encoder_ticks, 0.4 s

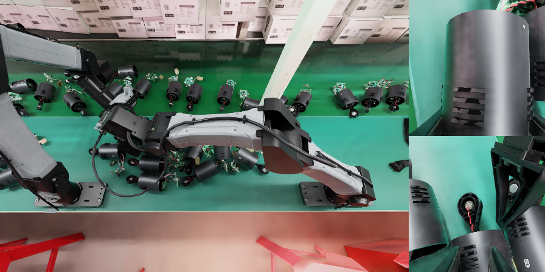R joints 79 150 129 -24 14 0, 173 247 65, 38 63 -68, 91 -37 17, 24. L joints -8 114 67 -61 33 95, 253 270 25, -34 -51 -79, -94 21 28, 53. Camera -84 -5 560, 46 0 -89, 0 -100 0
2942,3750,3519,1777,2210,2050,24,1958,3346,2806,1351,2428,3128,53

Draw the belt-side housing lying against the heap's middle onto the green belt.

2941,3761,3517,1770,2216,2058,24,1959,3342,2809,1343,2429,3129,47
